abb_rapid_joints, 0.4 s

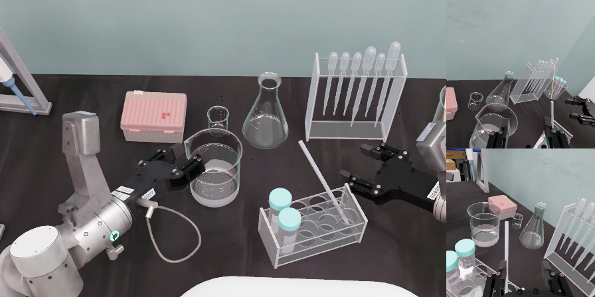R joints 17 48 -28 -93 33 8 32, 538 -146 149, 61 74 -29, 79 -61 11, 52. L joints 1 32 13 -114 -58 27 -4, 509 103 205, 77 -62 -14, -51 -73 46, 51. Camera -50 41 951, 61 2 -80, 3 -100 0
T_ROB_R: MoveAbsJ [17.2,47.7,-27.5,-93.2,33.4,8.2,31.5], vmax, fine, tool0;
T_ROB_R: g_MoveTo 51.7;
T_ROB_L: MoveAbsJ [0.6,32.4,12.6,-113.6,-58.5,26.7,-3.6], vmax, fine, tool0;
T_ROB_L: g_MoveTo 51.1;

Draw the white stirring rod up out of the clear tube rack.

T_ROB_R: MoveAbsJ [19.2,48.1,-28.1,-93.1,34.5,9.5,35.2], vmax, fine, tool0;
T_ROB_R: g_MoveTo 50.9;
T_ROB_L: MoveAbsJ [1.0,30.8,11.6,-115.3,-62.9,29.7,-2.4], vmax, fine, tool0;
T_ROB_L: g_MoveTo 50.2;
